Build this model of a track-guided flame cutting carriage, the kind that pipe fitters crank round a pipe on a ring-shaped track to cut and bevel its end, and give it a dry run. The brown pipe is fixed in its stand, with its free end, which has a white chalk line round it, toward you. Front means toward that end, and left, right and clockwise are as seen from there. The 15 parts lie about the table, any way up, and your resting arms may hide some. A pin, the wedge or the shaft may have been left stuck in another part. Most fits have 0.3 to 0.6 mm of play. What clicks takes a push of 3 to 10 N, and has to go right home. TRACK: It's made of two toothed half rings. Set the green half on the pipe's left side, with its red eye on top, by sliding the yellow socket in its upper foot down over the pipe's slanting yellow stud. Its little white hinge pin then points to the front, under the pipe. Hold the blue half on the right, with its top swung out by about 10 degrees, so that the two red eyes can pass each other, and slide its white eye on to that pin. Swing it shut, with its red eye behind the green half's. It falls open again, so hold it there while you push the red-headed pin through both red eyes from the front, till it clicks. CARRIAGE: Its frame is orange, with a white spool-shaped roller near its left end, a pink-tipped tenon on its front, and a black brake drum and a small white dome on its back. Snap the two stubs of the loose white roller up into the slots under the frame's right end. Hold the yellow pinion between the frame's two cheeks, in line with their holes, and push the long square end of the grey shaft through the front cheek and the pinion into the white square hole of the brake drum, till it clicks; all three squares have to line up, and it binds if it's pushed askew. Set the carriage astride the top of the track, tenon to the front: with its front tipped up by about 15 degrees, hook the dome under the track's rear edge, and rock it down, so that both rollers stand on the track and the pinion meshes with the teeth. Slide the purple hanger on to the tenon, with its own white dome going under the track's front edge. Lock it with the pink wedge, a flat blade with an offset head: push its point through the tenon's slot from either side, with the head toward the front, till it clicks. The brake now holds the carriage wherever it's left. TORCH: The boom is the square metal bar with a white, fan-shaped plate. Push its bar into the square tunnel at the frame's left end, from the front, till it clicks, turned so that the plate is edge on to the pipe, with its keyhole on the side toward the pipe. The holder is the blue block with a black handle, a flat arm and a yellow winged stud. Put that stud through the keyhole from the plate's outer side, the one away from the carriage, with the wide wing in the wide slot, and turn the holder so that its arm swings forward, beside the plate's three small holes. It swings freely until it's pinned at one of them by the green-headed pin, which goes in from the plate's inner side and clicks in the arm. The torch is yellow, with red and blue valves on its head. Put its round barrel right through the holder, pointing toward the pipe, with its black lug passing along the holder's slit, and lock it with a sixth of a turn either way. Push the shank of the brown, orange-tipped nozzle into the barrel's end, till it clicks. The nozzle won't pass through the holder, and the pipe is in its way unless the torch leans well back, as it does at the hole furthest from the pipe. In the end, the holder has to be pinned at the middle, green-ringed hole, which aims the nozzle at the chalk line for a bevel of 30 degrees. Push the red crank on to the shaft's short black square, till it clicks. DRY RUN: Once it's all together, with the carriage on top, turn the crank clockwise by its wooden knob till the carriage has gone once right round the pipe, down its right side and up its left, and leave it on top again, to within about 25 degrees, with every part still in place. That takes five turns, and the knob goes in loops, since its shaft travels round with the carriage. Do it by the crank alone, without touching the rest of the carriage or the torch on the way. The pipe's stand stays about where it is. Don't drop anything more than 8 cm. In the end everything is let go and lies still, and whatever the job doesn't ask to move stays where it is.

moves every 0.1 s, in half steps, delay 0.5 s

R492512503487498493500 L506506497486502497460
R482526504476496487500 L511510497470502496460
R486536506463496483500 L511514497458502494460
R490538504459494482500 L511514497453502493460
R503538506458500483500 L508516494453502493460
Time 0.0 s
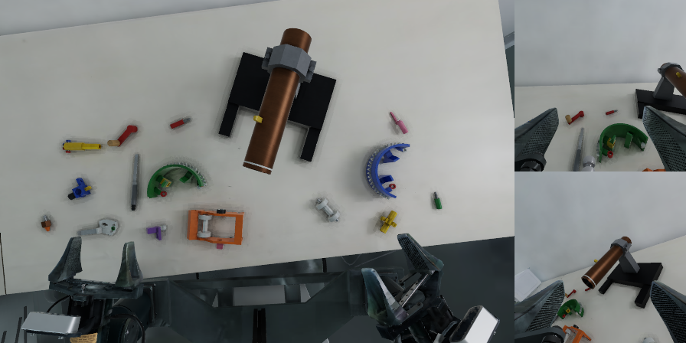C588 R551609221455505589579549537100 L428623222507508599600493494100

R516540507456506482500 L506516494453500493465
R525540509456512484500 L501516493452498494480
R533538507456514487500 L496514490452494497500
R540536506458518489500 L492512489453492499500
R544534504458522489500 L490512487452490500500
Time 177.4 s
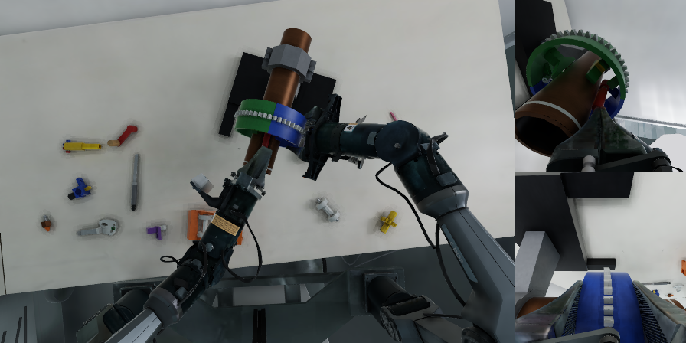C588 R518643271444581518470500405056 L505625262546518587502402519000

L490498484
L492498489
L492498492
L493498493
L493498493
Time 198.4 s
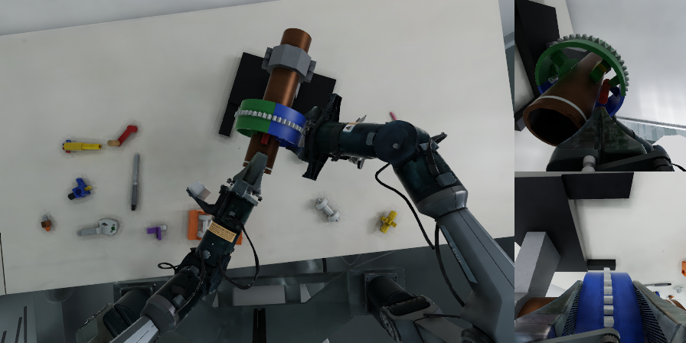C588 R518643271445582518470500405057 L503625260544518588502402519000

R516510499
R518500496
R521488490
R521480487
R521470484
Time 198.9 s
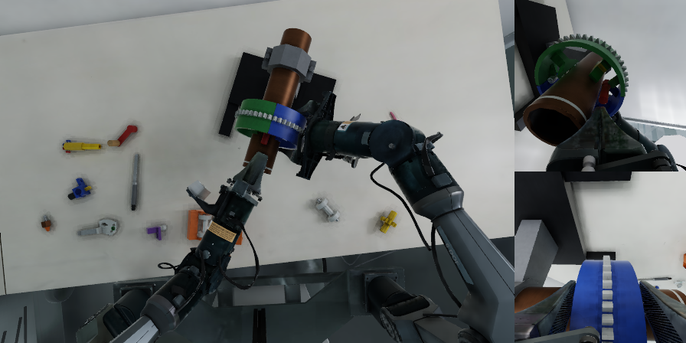C588 R515641272443580519469501405072 L503625260544518588502402519000

R521466484
R521466487
R514474489
R507482493
R501486496
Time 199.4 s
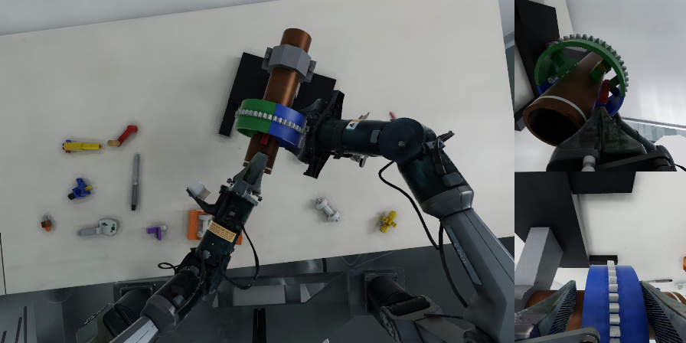C588 R518640272444581519469501405072 L503625260544518588502402519000

R500488497
R500488497
R500488497
R499490499
R500494500
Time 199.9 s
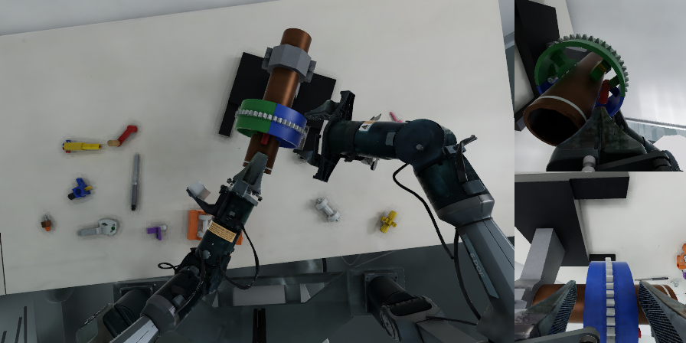C588 R522636270444581518469500405072 L503625260544518588502402519000

hold
hold
hold
hold
L494500486
L489500472
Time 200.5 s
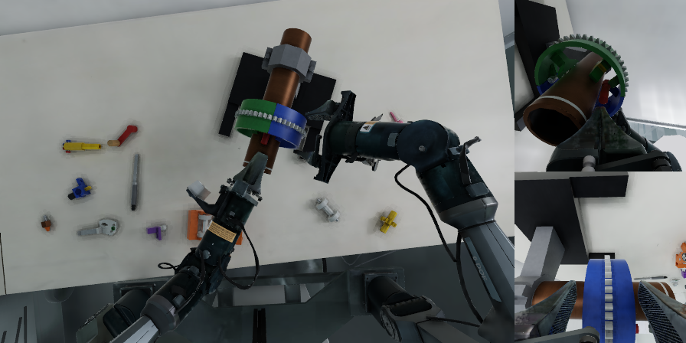C588 R522635270444581518469500405072 L503625260544518588502402519000

L483500460
L477498460
L477498460499498501540
L480500460499500504540
L497518460491512514532
L513534462487522524513
L524548459482528530500
